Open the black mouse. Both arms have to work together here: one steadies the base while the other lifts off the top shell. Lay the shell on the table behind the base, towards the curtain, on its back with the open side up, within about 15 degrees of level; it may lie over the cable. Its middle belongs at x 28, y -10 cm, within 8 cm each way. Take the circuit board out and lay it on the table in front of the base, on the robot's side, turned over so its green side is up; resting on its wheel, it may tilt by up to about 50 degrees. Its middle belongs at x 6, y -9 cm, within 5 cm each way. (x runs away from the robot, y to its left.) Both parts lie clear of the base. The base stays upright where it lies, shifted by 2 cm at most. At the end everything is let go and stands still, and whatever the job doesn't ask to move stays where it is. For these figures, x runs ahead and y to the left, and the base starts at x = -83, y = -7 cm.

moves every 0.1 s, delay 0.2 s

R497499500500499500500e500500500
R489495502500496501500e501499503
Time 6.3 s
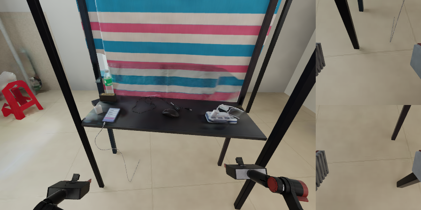C532 R600677379501567574600499500070e602640254 L401690368499567575600503498070e395642241 E500532

R478491502500492502500e503498505
R467486502500487503500e504498507
R458482500500483504500e506497509
R451478497501481505500e507496510
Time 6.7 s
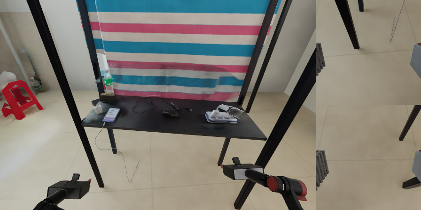C532 R592676379492568573600501509070e603639254 L401690368499567575600503499070e395642241 E500532

R446474492502478505500e507496510
R443469487503475505500e508495511
R442465481504473505500e508495512
R443463475505471505500e508494512
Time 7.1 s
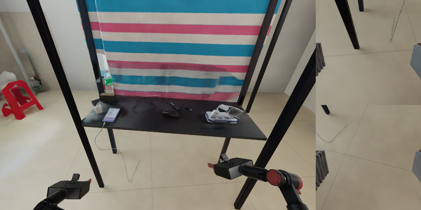C532 R567665375461564566589508545070e606638258 L401690368499567575600503499070e395642241 E500532

R446462471506471506500e508494512
R452461467507473506500e509494511
R458462465508474506500e508494510
R466465465508476505500e507495510
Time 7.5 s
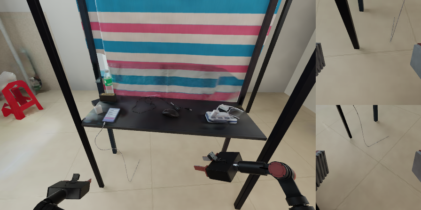C532 R543649362431554548561509578070e610636263 L401690368499567575600503499070e395642241 E500532

R473469468507479505500e506495509
R480474473507483504500e505496507
R487481480505488503500e504497505
R493488489503493502500e502498503
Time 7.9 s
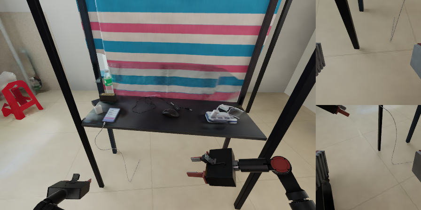C532 R532638349416545530536503593070e612634265 L401690368499567575600503498070e395642241 E500532

R498494497e501499502
R500498501
R500499502
R500499502
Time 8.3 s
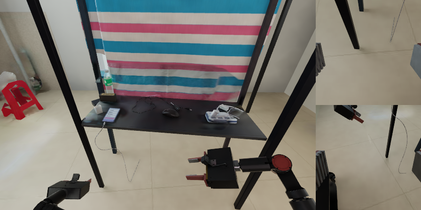C532 R529634344412542524527501596070e613634266 L401690368499567575600503498070e395642241 E500532

R501499502
R501498502
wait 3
L502500501500499499500e500500501
L506501503499498496500e502500505
L512502505497496492500e504500510
L518502508496494488500e506499516
L525502511495492484500e507499520
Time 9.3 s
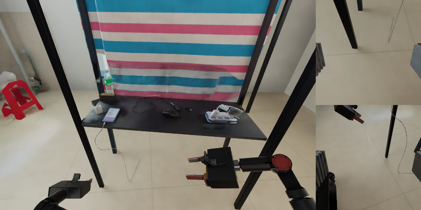C532 R529633344412542524527501596070e613634266 L403690369501568573600497502070e396642244 E500532

L531501513494491481500e509498525
L538499514492490480500e511497528
L544497514490489478500e512495532
L549492514489489477500e513492535
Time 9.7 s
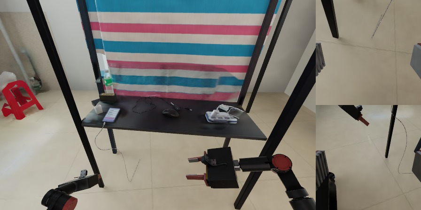C532 R529633344412542524527501596070e613634266 L416691373510574567594472517070e399641253 E500532

L554488513487489476500e514490537
L559484511485489476500e515487539
L561478508484490477500e515484539
L562473505482491479500e516481539
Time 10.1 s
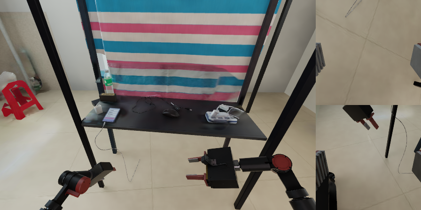C532 R529633344413542524527501596070e613634266 L439688378527579554574447541070e405637268 E500532

L562469500481491480500e517478539
L562464496480491482500e516476537
L558462492479493485500e516473536
L554459488479494488500e516471534
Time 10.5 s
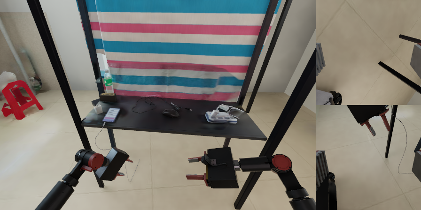C532 R529633344413542524527501596070e613634266 L462677378543582538552443564070e411629282 E500532

L549458484479494490500e516471531
L544457481480495493500e515470527
L538458479481496495500e514470525
L532460478482497497500e513470522
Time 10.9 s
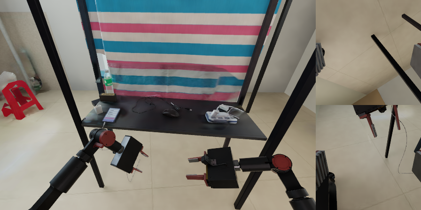C532 R529633344413542524527501596070e613634266 L484661371554582516535460585070e418618295 E500532

L527463477483497499500e513471519
L522466478485498501500e511473516
L517471480488498502500e510476513
L513475483490498502500e508480509
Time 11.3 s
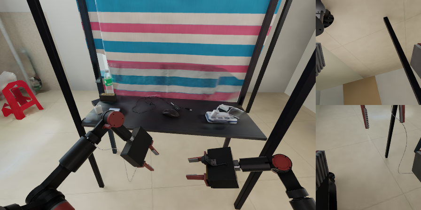C532 R529633344413542524527501596070e613634266 L498643360556582495529486595070e424605305 E500532

L509480485492499502500e507484507
L506485489494499502500e505488505
L503492494496499501500e503493503
L501497498e501497501
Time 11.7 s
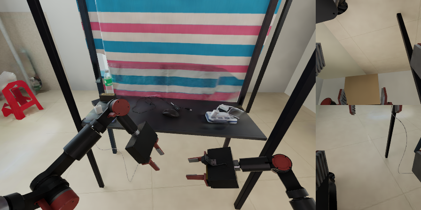C532 R529633344413542524527501596070e613634266 L502636354554583487527498596070e427598308 E500532

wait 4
B505501499
B509502497
B514503497
B517504497
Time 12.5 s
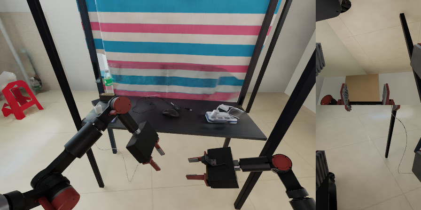C532 R529633345413542524527501596070e613634267 L503634353554583485527500596070e427596309 E500532

B518505496
B518505496
B518505496
B518505496
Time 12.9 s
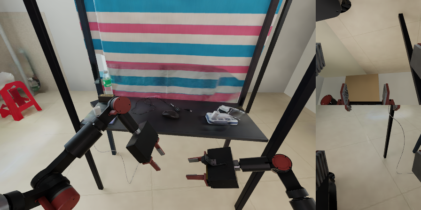C532 R530633345412542523525501597070e615633268 L503634353554583486525500597070e428596307 E500532

B518505496
B518505496
B518505496
B518505496
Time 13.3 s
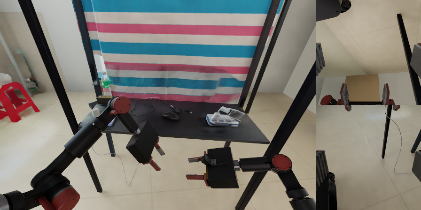C532 R529634343412542524526501596070e613634266 L502635352554583485526500597070e427597307 E500532

B518505496
B519505495
B519505495
B519505496
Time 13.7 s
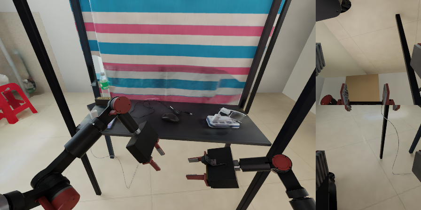C532 R529634345412542524526501596070e614634268 L503635354554583485526500597070e428597309 E500532

B518505496
B518505496
B518505496
B518505496
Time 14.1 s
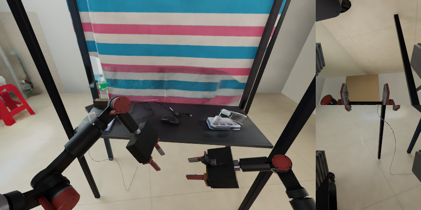C532 R535634342413542524527501596070e619635264 L508635351554583485527500596070e433598307 E500532

B518505496
B518505496
B518505496
B518505496
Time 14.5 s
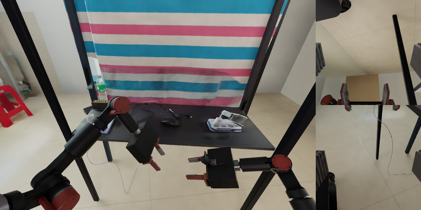C532 R529632347413542524527501596070e613632269 L502633356554583485526500596070e427595311 E500532

B518505496
B518505496
B518505496
B518505496
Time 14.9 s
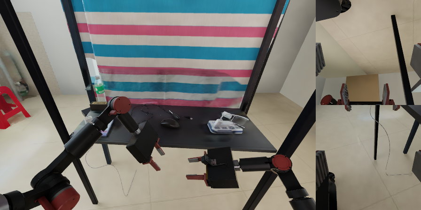C532 R532630340413542524527501596070e616630262 L505631349554583485527500596070e430593305 E500532

B518505496
B518505496
B518505496
B518505496
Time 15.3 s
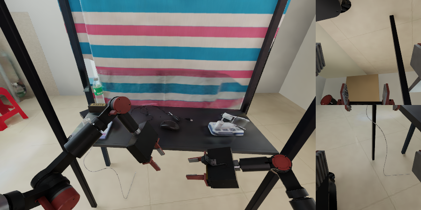C532 R530631345413542525528501596070e614632266 L504632353554583485527500596070e428594309 E500532

B518505496
B518505496
B518505495
B518505495
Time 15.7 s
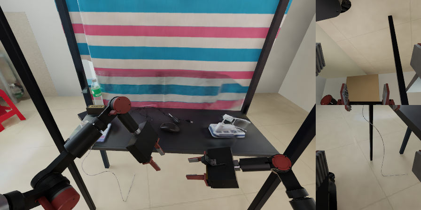C532 R529634346413542524527501596070e614634268 L503635354554583485526500596070e428597310 E500532

B518505496
B518505496
B518505496
B518505496
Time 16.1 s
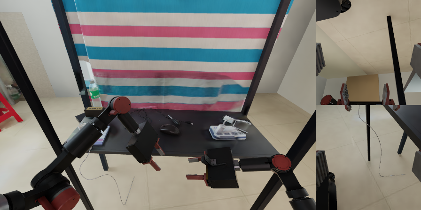C532 R531635343412542524526501596070e616635265 L505636351554583485526500597070e430598307 E500532

B518505496
B518505496
B518505496
B519505496
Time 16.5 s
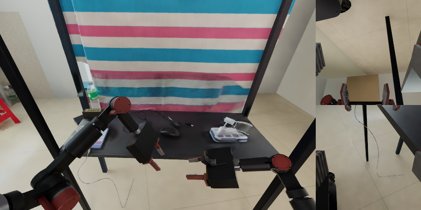C532 R532631347412542523526501597070e617632270 L506632355554583485526500597070e431594310 E500532

B519505496
B519505496
B518505496
B518505496
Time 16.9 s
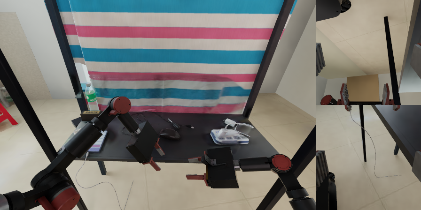C532 R529634347412542524527501596070e614635269 L503635356554583485526500596070e428598311 E500532

B518505496
B518505496
B518505496
B518505496
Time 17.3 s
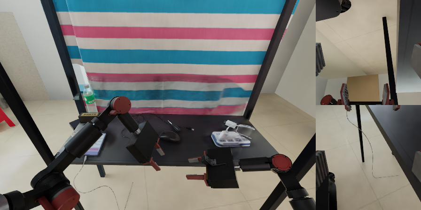C531 R532630346412542524526501596070e616630268 L505631354554583485526500597070e430593309 E500532

B518505496
B518505496
B518505496
B518505496
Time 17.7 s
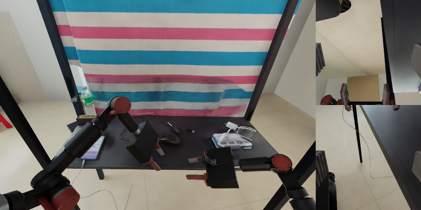C532 R529631343413542524527501596070e613631265 L502632351554583485527500596070e427594307 E500532

B518505495
B518505495
B518505496
B518505496
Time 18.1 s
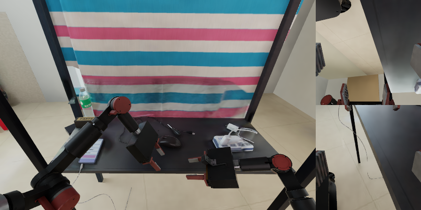C532 R531634346412542524526501596070e615634268 L504635354554583485526500597070e429597310 E500532

B518505496
B518505496
B518505496
B518505496
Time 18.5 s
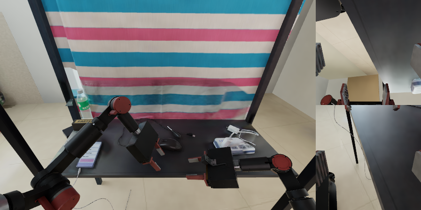C532 R529634345412542523526501597070e614634268 L502635354554583485526500597070e428597309 E500532

B518505496
B518505496
B518505496
B518505496
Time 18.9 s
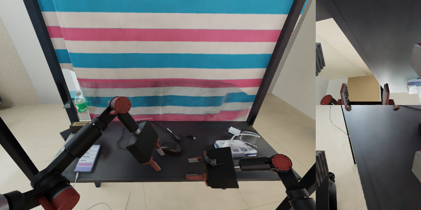C531 R529631345412542522525501597070e614632268 L502632353554583486525500597070e428594307 E500532

B518505496
B518505496
B518505496
B518505496
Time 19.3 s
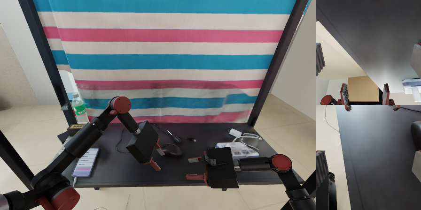C532 R530634345412542523526501597070e615634268 L503634353554583485526500597070e428597308 E500532

B518505496
B518505496
B518505496
B518505495
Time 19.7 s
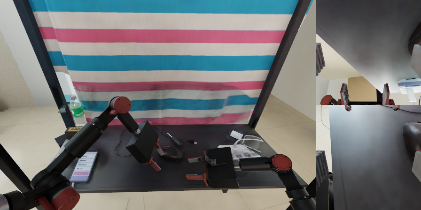C532 R530637341412542523526501597070e615637264 L503638349554583486525500597070e429600304 E500532

B518505495
B518505496
B518505496
B518505496
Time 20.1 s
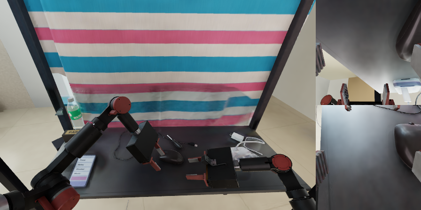C531 R529631346412542523525501597070e614632270 L502632354554583486525500597070e428594309 E500532

B518505496
B518505496
B518505496
B518505496
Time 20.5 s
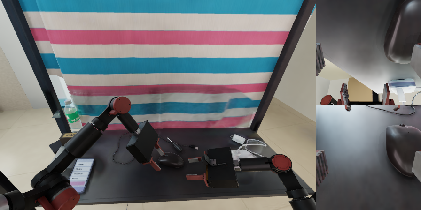C532 R531634344412542524526501596070e616635266 L505635352554583485526500597070e430597307 E500532

B518505496
B518505496
B518505496
B518505496
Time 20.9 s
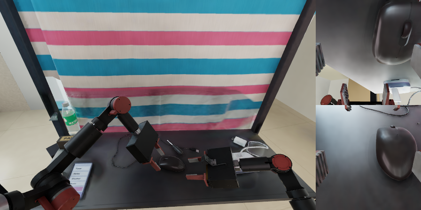C532 R527632347412542522525501597070e613632271 L501633355554583486525500597070e426595310 E500532

B518505496
B518505496
B518505496
B513504497
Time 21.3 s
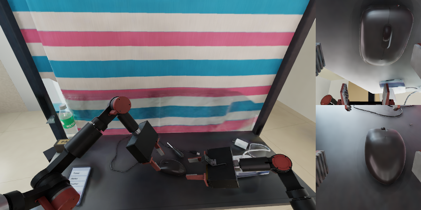C533 R531635340412542523526501597070e616635263 L504636349554583486525500597070e429598303 E500532

B508503498
hold
hold
hold
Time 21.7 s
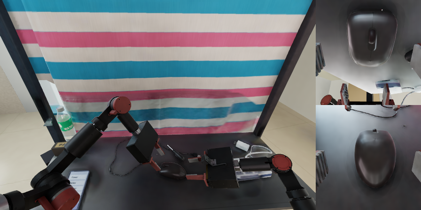C531 R532634347412542523525501597070e617634270 L505635355554583486525500597070e431597309 E500532

hold
R496503502 L504503500
R491505505 L508507499501501500500
R489505505500501500500 L510508499
R491504505 L509508499500501500500
R495503503 L505504499
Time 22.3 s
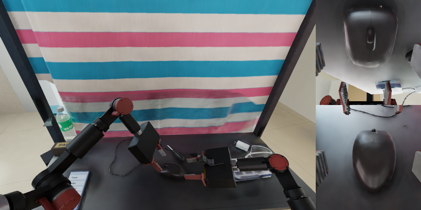C531 R529635348412542523526500597070e616634271 L508637354554583486525500597070e432597309 E500532

R495503502 L505504500
R493504503500501500500 L506506500
R493504503 L505505499
R495504502 L505505499500501500500
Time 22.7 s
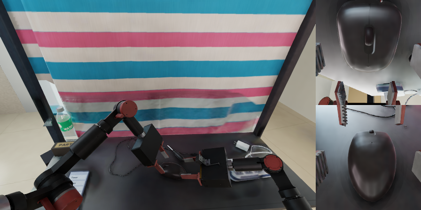C531 R527637349412542524527500596070e614635271 L511639354554583485526500597070e434597308 E500532

R495504502 L505506499
R495504502 L504505499
R496503501 L503504499
R496502501 L503504499
